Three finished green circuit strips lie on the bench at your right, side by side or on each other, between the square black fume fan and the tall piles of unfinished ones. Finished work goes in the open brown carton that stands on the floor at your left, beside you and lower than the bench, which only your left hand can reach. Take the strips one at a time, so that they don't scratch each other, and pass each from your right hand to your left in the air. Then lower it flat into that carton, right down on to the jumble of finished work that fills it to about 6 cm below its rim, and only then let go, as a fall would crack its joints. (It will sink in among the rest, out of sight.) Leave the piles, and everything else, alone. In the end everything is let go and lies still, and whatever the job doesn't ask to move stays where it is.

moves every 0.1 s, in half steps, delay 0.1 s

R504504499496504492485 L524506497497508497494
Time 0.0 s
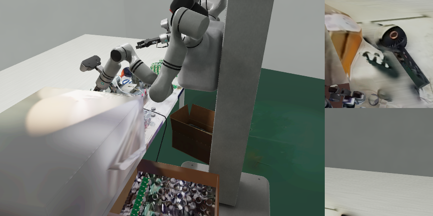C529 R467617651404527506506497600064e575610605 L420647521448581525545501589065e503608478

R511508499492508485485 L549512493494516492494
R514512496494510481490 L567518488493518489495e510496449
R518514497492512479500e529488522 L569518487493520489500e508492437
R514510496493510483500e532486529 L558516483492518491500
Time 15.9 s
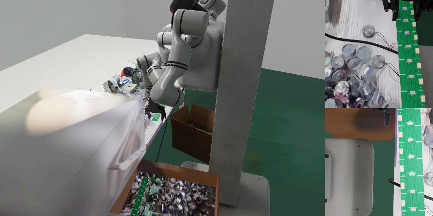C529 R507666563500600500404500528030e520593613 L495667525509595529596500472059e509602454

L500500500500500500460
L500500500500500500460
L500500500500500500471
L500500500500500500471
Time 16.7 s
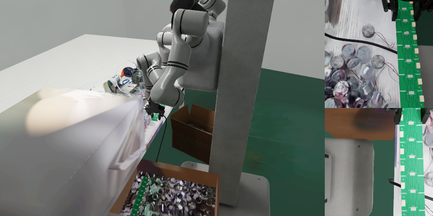C529 R507666563500600500404500528035e520593613 L496667525509595529596500472030e509602454

hold
hold
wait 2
R502474507500500500509 L507506485
R504450514500500500509 L512510470500496500490
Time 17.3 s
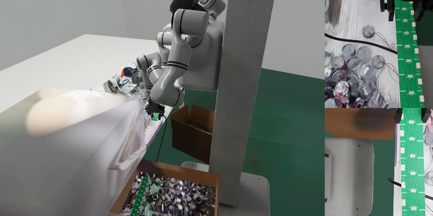C529 R507666563500600500404500528042e520593613 L496667525509595530596500472030e510602453

R512464535500510500506 L521518448500492500490
R521484551502520501500 L523522436500490500490
R520496549503518499500e514490542 L522520444498492499490
R520494549501520498500e521488547 L522518446498492499490
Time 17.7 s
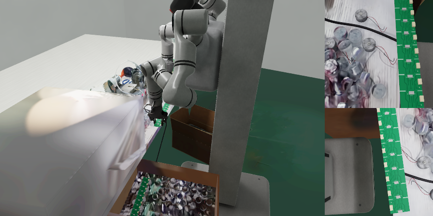C529 R510659570500600500407500536049e522591619 L499670515507595530597500477030e520597445

R525492561500526500500 L524518440500490500490
R526492561502526501500 L527520435499490497490
R525492561502526501500 L527522437499486497490
R523492560500528500500 L525524435498482499490
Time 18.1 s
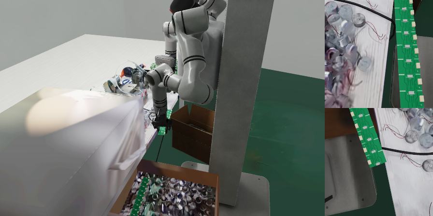C529 R515658580500600500414500551049e529590629 L503673504505595531598501483030e532590438

R523494558501526498500 L527522437498482499490
R522494555501528498500 L527522437499478497490
R520494555503530499500 L527526435499474497490
R517496545502526501500e539482536 L525524443498478499490
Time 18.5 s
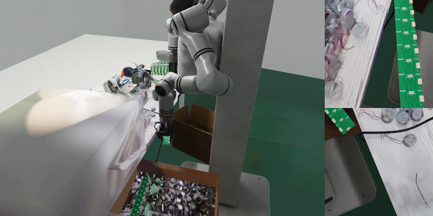C529 R518656591500600500426500567049e538589637 L508678492501595531600500496030e544581435

R514496542500526500500e538482531 L524522445500478500490
R510496545500530500500 L524524440500474500490
R509496537501526498500 L524520445499476497490
R507498532501526498500 L523518449501476498490
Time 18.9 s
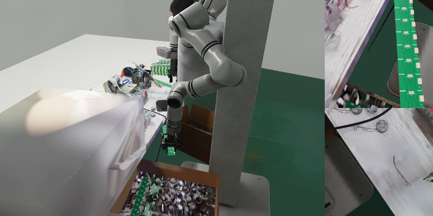C529 R521655601500600500442500582049e548586643 L513683480496595530599500514030e553573434

R502498534500532500500 L523522442500472500490
R501498528500524500500 L522518452498478499490
R502498526501526498500 L521518456498476499490
R498498531500534500500 L521522448500470500490
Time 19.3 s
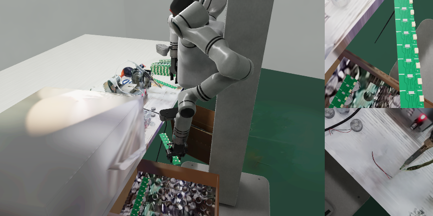C529 R521655606500600500460500591049e553585646 L515687470490595530595501531030e557569435

R498498539500538500500 L529526438499466497490
R498500537501540498500 L525522441501464498490
R498500537501540498500 L524522445500464500490
R498498537500540500500 L521522448500462500490
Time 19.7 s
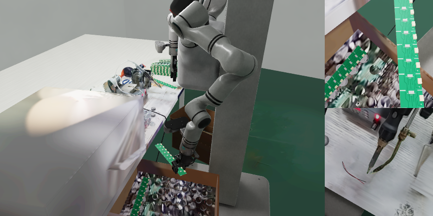C529 R520654613500600500483500599049e558584647 L520691459485595526587500549030e560567436

R500498538500540500500 L519520460501462498490
R498498537501540498500 L517518468503462497490
R498498537501538498500 L513516479503466497490
R498498537500538500500 L511514485501466496490
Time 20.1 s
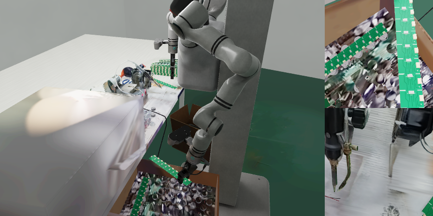C529 R519654620500600500512500599049e562583647 L523695450479595522572499570030e564570441

R500498538498540499500e520506496 L508512490501466496490
R498498537498540499500 L508512488501466496490
R500500534501540498500 L508512490501466498490
R499500529500536500500 L508512490501468498490
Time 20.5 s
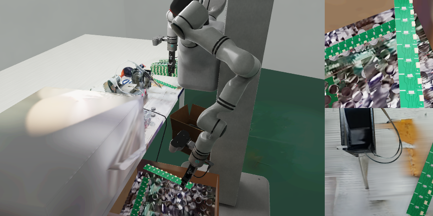C529 R518653629500600500544500590049e565583647 L524697447476596517550497587030e566571443

R498500518500522500500 L506508494501480498490
R499500516500518500500 L504506493501484498490
R498498518500520500500 L506508494501482498490
R498498518500520500500 L506508496501482498490
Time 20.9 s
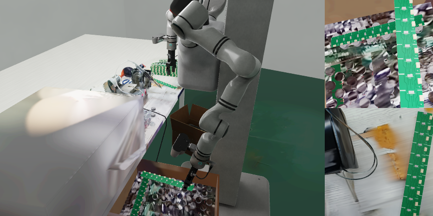C529 R517653633500600500557500582049e566584647 L525699445475596514537496593030e567572445

R501500515498516499500 L505506497501484498490
R501500509499508497500 L504504499501492498490
R502500507501508498500 L506504500501494498490
R498498508500510500500 L505504497499492497490
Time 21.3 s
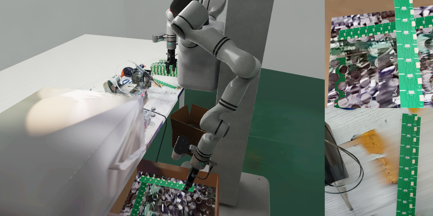C529 R517653636500600500564500577049e567583647 L525699445475596513529495596030e567573445

R499500510500510500500 L505504497499492497490
R501500511500512500500 L503504497500494500490e504504508
R499500508500510500500 L503504497e504506508
R501500504 L504502501
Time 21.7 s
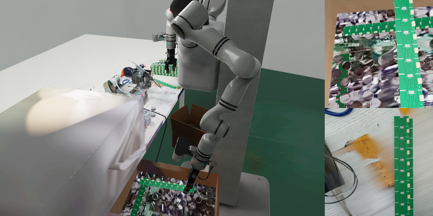C529 R517653637500600500569500572049e567583647 L525700444475596511524495597030e567573445

L503502503
hold
hold
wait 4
R497526503500500500489 L503530505501498498490
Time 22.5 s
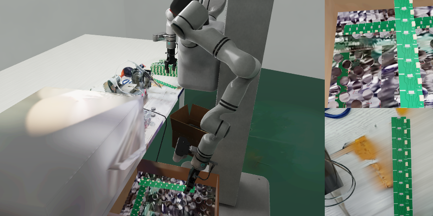C529 R517653638500600500570500571049e567584647 L526700444475596511524495597030e567574446

R496554505500500500489 L505558510
R499544497498500499493 L496546513
R497544495 L493546517
R496554499 L497556510504500501490
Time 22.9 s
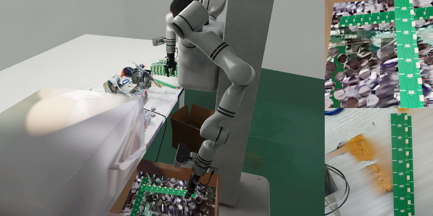C529 R516661639500600500570500571039e568587645 L527710444476597510524495597030e564583450

R501556496 L496558518
R499532497 L491532516
R497526495 L492526512
R499528497 L497528501
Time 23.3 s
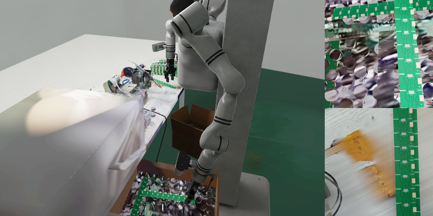C529 R516669639500600500570500571039e568589642 L528719446476596512524494597030e560591455

R502528494 L496528507
R499522496 L491524508
R499518496 L492518506
R499516497 L494514504
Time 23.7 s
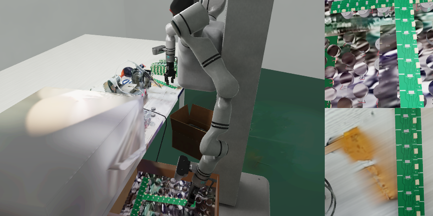C529 R516674639500600500570500571039e568591641 L528724446476596512523493597030e556596457

R501510496 L495508503
R499508496 L495508503
R499510496 L495510503
R499512496 L497510503
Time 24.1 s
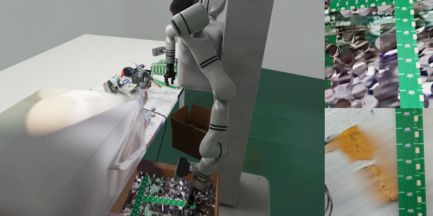C529 R516676639500600500570500571039e568592640 L528726447476596512523493597030e553598458

R499512497 L495510503
R501510498 L494508500
R501506496 L493506502
R501502496 L493504502
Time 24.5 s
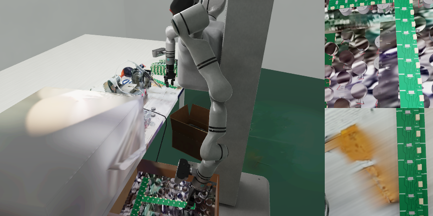C529 R516677639500600500570500571039e568592640 L528727447476596513523492597030e551599458

L496504501
L496504501
L493504502
L493504502
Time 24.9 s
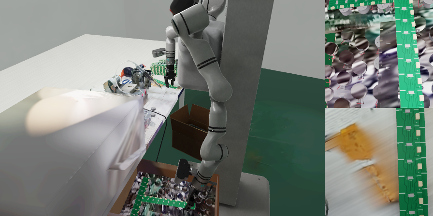C529 R516677639500600500570500571039e569592640 L528727447476596513523492597030e551599458

L496504501
L496504501
L493504502
L493504502
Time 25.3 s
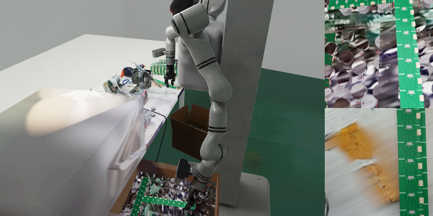C529 R516677639500600500570500571039e569592640 L528727447476596513523492597030e551599458

L496504501
L496504501
L493504502
L493504502
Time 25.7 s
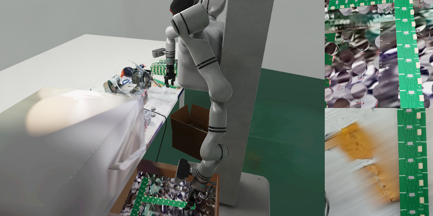C529 R516677639500600500570500571039e569592640 L528727447476596513523492597030e551599458

L496504501
L496504501
L493504502
L493504502
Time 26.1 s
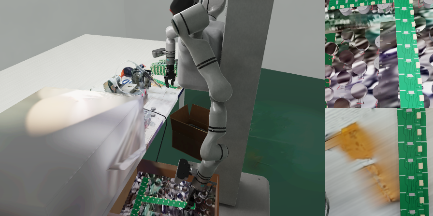C529 R516677639500600500570500571039e569592640 L528727447476596513523492597030e551599458

L496504501
L496504501
L495504503
L493504502
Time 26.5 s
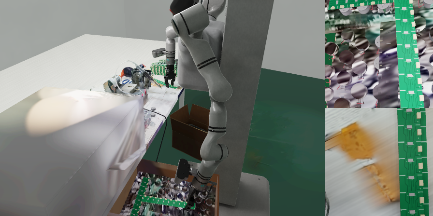C529 R516677639500600500570500571039e569592640 L528727447476596513523492597030e551599458

L496504501
L496504501
L495504503
L493504502
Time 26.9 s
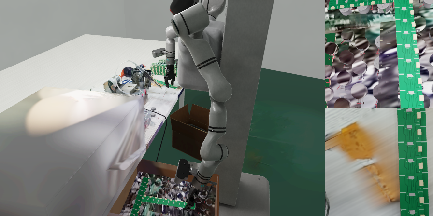C529 R516677639500600500570500571039e569592640 L528727447476596513523492597030e551599458

L496504501
L496504501
L495504503
L493504502
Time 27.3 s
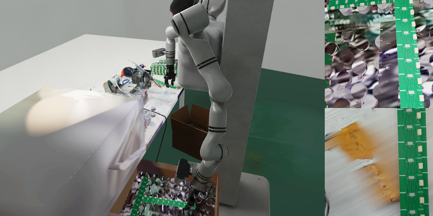C529 R516677639500600500570500571039e569592640 L528727447476596513523492597030e551599458

L496504501
L496504501
L495504503
L493504502
